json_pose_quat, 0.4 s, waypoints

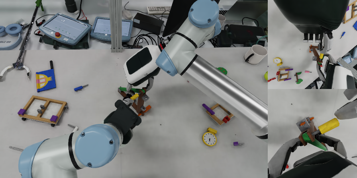R 563 -82 166, -13 -4 -99, -14 99 -2, 31, tips 24 107 204, 30 151 206, 11 102 144, -14 105 142, -31 108 141. L 506 -45 201, 84 -52 -14, -10 11 -99, 0, tips -26 110 203, -30 125 205, -15 98 148, 10 103 143, 26 109 141. Camera 189 -13 804, 52 -6 -85, -5 -100 4
{"right": {"position": [0.563, -0.082, 0.166], "rotation": [0.067, 0.070, -0.995, 0.013], "gripper": 0.031, "thumb": [0.024, 0.107, 0.204], "index": [0.030, 0.151, 0.206], "middle": [0.011, 0.102, 0.144], "ring": [-0.014, 0.105, 0.142], "little": [-0.031, 0.108, 0.141]}, "left": {"position": [0.506, -0.045, 0.201], "rotation": [0.332, -0.355, 0.665, -0.567], "gripper": 0.000, "thumb": [-0.026, 0.110, 0.203], "index": [-0.030, 0.125, 0.205], "middle": [-0.015, 0.098, 0.148], "ring": [0.010, 0.103, 0.143], "little": [0.026, 0.109, 0.141]}}

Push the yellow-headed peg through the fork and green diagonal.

{"right": {"position": [0.552, -0.087, 0.170], "rotation": [0.068, 0.070, -0.995, 0.014], "gripper": 0.038, "index": [0.030, 0.150, 0.206]}, "left": {"little": [0.026, 0.109, 0.140]}}
